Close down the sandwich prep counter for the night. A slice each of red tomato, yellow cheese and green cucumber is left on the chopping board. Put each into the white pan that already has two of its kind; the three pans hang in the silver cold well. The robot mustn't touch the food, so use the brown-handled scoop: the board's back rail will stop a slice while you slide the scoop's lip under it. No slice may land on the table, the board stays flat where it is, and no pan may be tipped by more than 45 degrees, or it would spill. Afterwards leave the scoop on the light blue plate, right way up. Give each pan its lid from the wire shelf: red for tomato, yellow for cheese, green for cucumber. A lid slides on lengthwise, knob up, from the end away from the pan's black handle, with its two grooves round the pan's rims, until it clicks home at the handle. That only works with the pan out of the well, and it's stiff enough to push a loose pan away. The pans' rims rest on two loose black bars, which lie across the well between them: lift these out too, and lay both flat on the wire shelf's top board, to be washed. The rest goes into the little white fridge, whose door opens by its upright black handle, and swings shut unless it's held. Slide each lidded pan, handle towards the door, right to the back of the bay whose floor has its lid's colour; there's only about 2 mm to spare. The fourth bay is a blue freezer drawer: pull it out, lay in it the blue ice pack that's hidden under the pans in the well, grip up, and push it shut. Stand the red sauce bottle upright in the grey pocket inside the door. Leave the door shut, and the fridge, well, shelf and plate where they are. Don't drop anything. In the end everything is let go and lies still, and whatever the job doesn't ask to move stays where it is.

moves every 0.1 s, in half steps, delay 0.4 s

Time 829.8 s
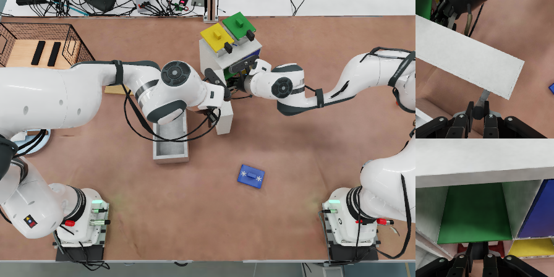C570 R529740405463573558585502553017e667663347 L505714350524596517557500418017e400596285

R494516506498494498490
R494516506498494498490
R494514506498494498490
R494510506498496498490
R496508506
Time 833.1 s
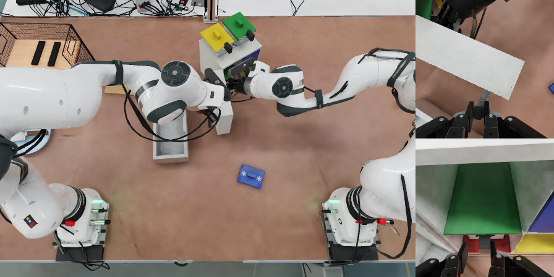C570 R529743401460575553582502558034e668663346 L505714350524596517557500418017e400596285

R542412476508510496500
R532408490508510494500
R524406502508510494500
R520408506508508492500
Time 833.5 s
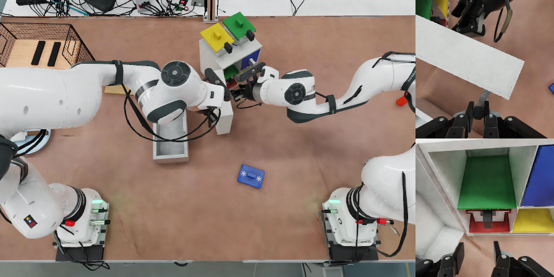C570 R534737391458574552581504559044e676661343 L505714350524596517557500418017e400596285

R518408510508508492500
R518410510510506492500
R518410510510506492500
R518410510508506492500
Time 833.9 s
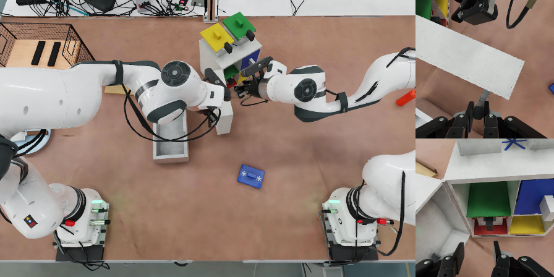C570 R536723388458574553582506557044e680654339 L505714350524596517557500418017e400596285

R516410514508508492500
R514408518508508492500
R506410530508508494500
R498412540508508494500
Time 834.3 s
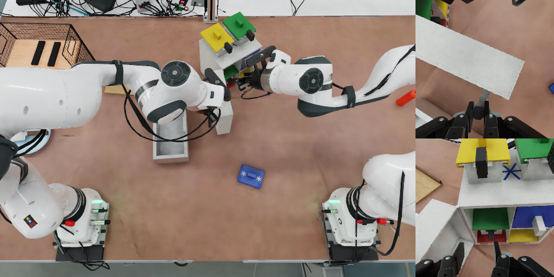C570 R535709388458573554582505557044e680648337 L505714350524596517557500418017e400596285

R488420556508508494500
R476428568508508494500
R466440574506506494500
R462452572506506494500
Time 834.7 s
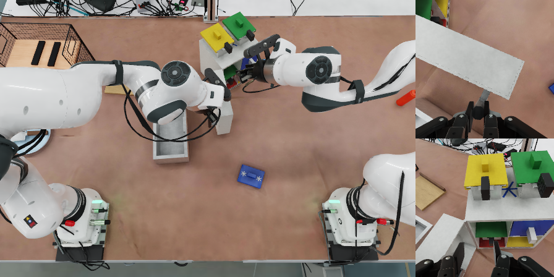C570 R535696388459573555582504557044e680644335 L505714350524596517557500418017e400596285

R464460566506506494500
R474474550504508494500
R482480546504508494500
R486482542504508494500
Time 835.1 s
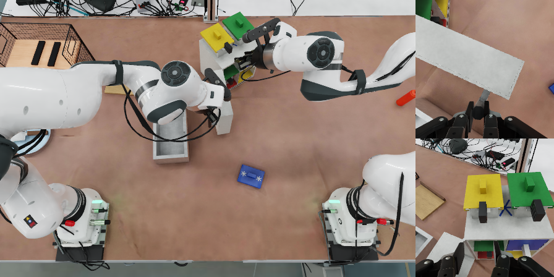C570 R532687395459572555582503557044e677642336 L505714350524596517557500418017e400596285

R490484542506508494500
R492484540506508494500
R492484538506508494500
R492484536504506494500
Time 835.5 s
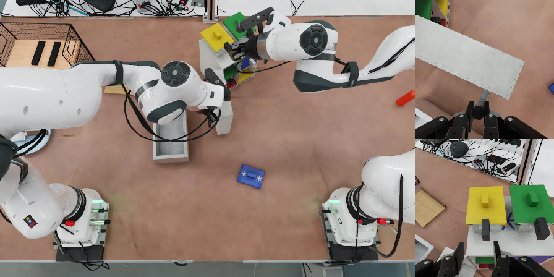C570 R528683400459572555582504557044e672642339 L505714350524596517557500418017e400596285

R490484536504506494500
R492484534504506494500
R494486530506508494500
R498488524506508494500
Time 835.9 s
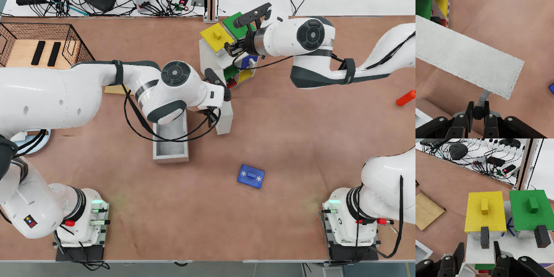C570 R526682403459572556582503557044e670642340 L505714350524596517557500418017e400596285

R500490520506508494500
R502492520506508494500
R504492520504508494500
R504492520504508494500
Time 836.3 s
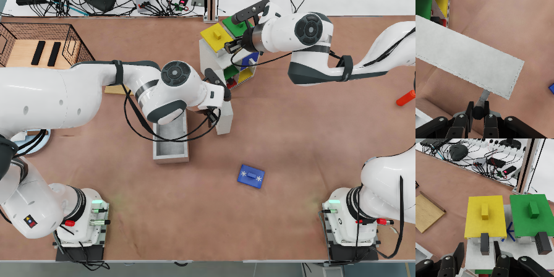C570 R525681405458572555582503557044e668642340 L505714350524596517557500418017e400596285

R502492518504506494500
R500492512504506496500
R500496506
hold
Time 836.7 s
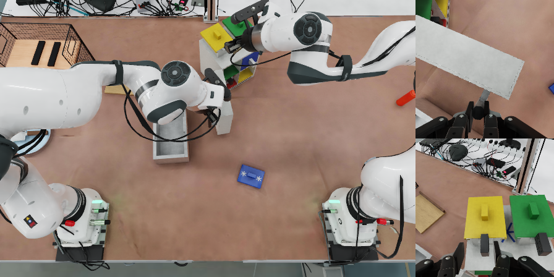C570 R525681406459572556582503557044e668642340 L505714350524596517557500418017e400596285

R502504498
R502504498
R502504498
R500504496
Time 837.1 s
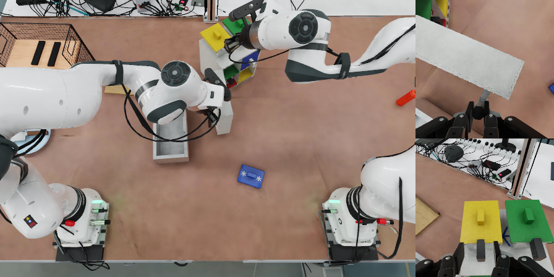C570 R525680408462572559584499555044e666639340 L505714350524596517557500418017e400596285

R500502496
hold
hold
hold
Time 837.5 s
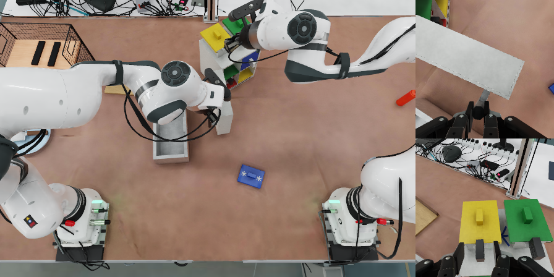C570 R525680408463572559584499554044e665638339 L505714350524596517557500418017e400596285

hold
R498524500498498502492
R494542502498498502492
R492556504498496502493
R488544504
R484534506504496504500
R482526508506496504500
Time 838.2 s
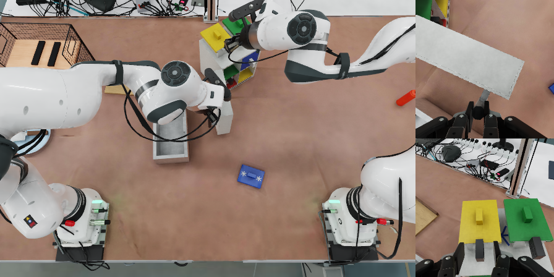C570 R525681408464572559585499553040e665638339 L505714350524596517557500418017e400596285

R480522508506496504500
R482518508506496504500
R482516510508498504500
R482514512508498504500
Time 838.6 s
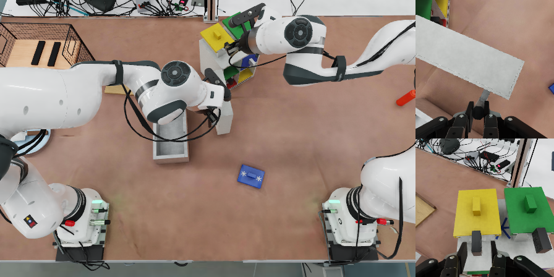C570 R526689408464574556584500554036e665640340 L505714350524596517557500418017e400596285

R482514512508498504500
R482514510506496504500
R482510510506496506500
R482504510506498506500
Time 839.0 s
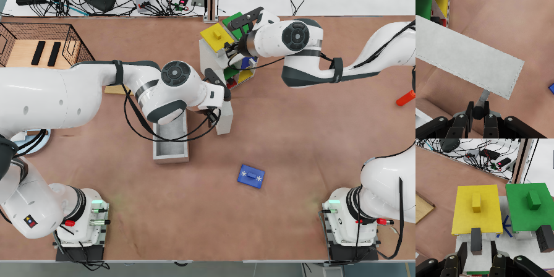C570 R525692408464575556584500554036e665641341 L505714350524596517557500418017e400596285

R484500510508498504500
R484498510508498504500
R484496510508498504500
R484496510508498504500
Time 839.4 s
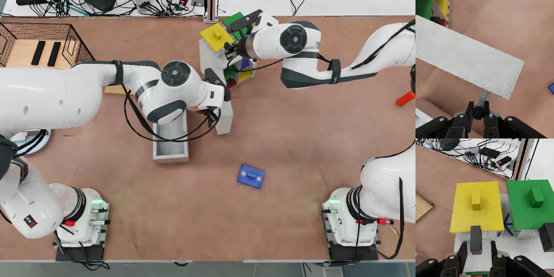C570 R525695409464575556584500554036e664642342 L505714350524596517557500418017e400596285

R486498508506498504500
R490500506
R494500504
R498498504
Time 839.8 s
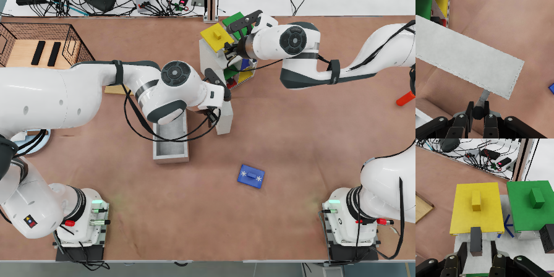C570 R525695409464574557584500554036e664643342 L505714350524596517557500418017e400596285

R500498504
R500498502
R500498502
hold
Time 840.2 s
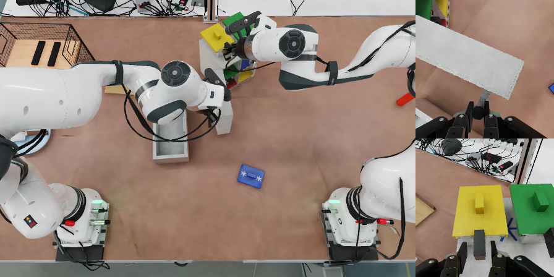C570 R523695409462572558584500555036e664644343 L505714350524596517557500418017e400596285

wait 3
R502500500500500498464
R502500500500500498464
R502500500500500498465
R502500500500500498482
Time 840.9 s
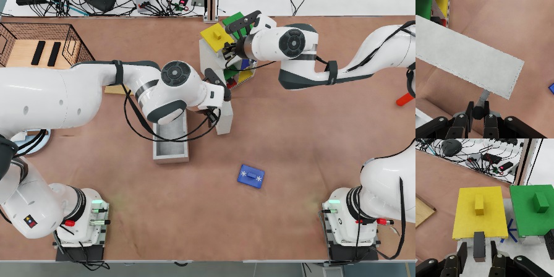C570 R523695410462572558584500555036e664644343 L505714350524596517557500418017e400596285

R502500500500500498483
R502500500500500498483
R502500500500500498483
hold
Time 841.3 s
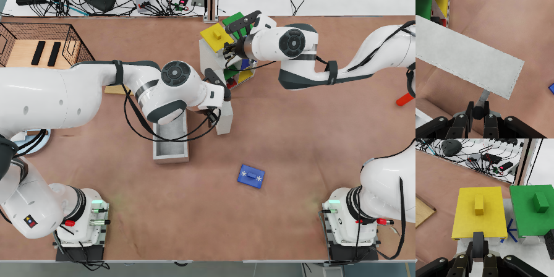C570 R523695410462572558584500555017e664644343 L505714350524596517557500418017e400596285

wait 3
R502486500
R502472500
R506446494
R510422486
R528430460
R546450438
R564476420
R578496408
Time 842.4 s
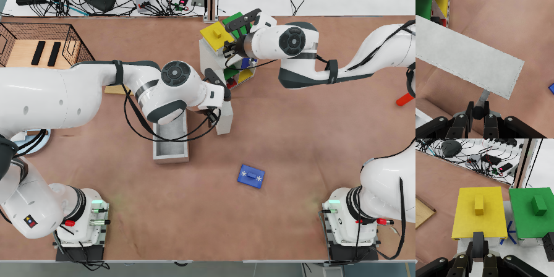C570 R523692410462572558584500555017e664644342 L505714350524596517557500418017e400596285

R582504404
R582504402
R580500402
R576496402
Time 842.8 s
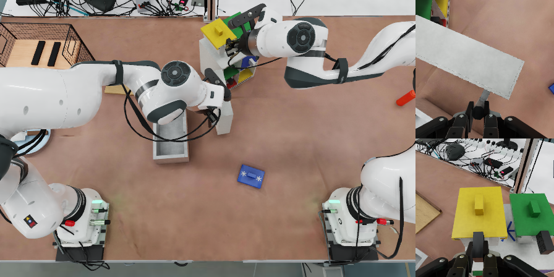C570 R525684404461572558583499556017e668641340 L505714350524596517557500418017e400596285

R576496404
R576494406
R582496414498502504490
R588494422
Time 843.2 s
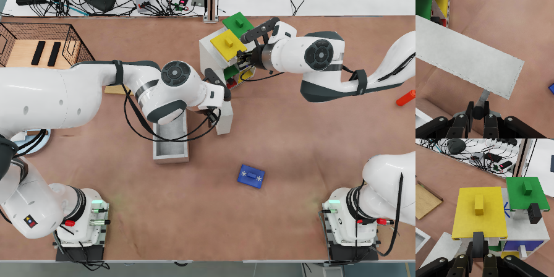C570 R534685391462572558583498556017e678639334 L505714350524596517557500418017e400596285

R598494436496498506490
R602492444496496508490
R604492450496492508490e616566402
R602494452496488510490
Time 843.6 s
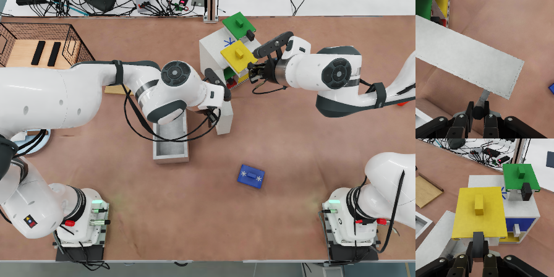C570 R544686379463572558582496556017e688638326 L505714350524596517557500418017e400596285

R584512464498488512490
R568530474498488512490
R546550484500488512490
R528560496502490512490 L498498504
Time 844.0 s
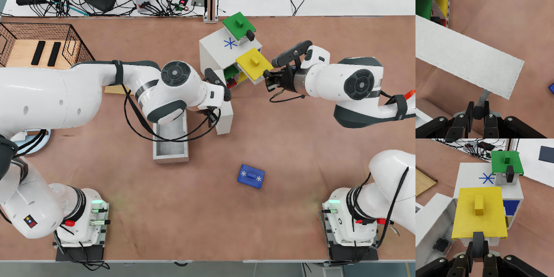C570 R558688374465573558582495556017e699640316 L505714350524596517557500418017e400596285

R516564502506490514490e530546468
R510562506506490512490e524538474
R512560508506490512490
R516560510506492510490
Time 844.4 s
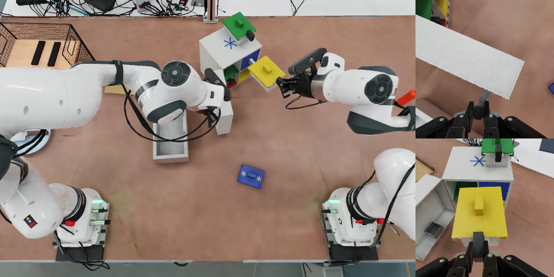C570 R570697372463575555581497559017e710648305 L505714350524596517557500418017e400596285

R518560510508492510490
R518558512508492510490
R516558514508492510490e514532484
R514556516506492512490e512534490
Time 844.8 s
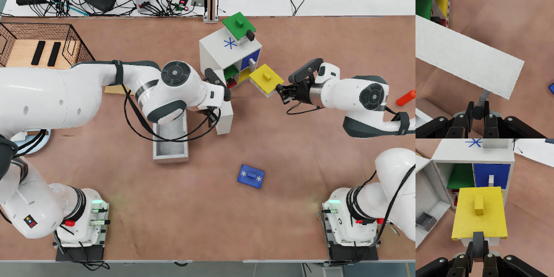C570 R573712374460575553579498561017e712653304 L505714350524596517557500418017e400596285

R508552520506492512490
R502544522506490510490
R492530520506490510490
R476512522506488510490
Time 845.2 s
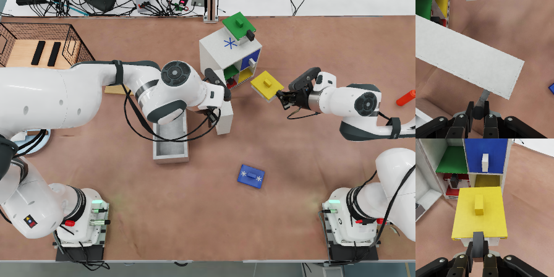C570 R578726376459574553578498563017e714657303 L505714350524596517557500418017e400596285

R464500522508488510490
R456492522508488510490
R456486518506490512490e488518530
R458484514506490512490e490516524
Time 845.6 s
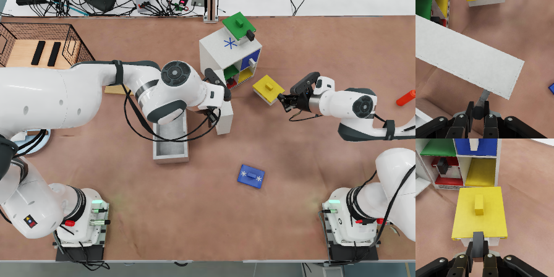C570 R582737380458574552576499564017e714660303 L505714350524596517557500418017e400596285

R462482512506490512490
R466482510506490510490
R468484508506490510490
R468484508504490510490
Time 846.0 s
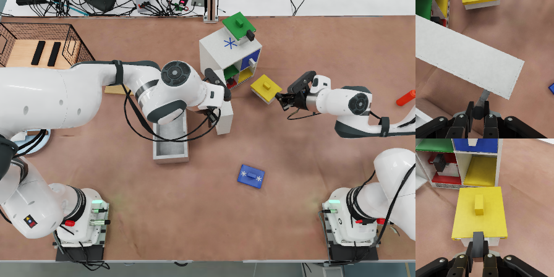C570 R581740383456574551574498567017e713661307 L505714350524596517557500418017e400596285

R470482504504492510490
R472478500504492510490
R472476496504494510490
R474476492504494510490
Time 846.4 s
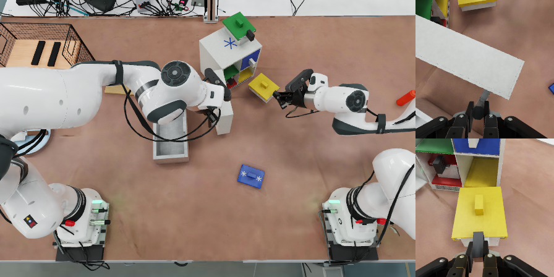C570 R579742386455574550573498568017e711662310 L505714350524596517557500418017e400596285

R474476490502494510490
R474476490502494510490
R478478492502496510490
R484484494502498506490
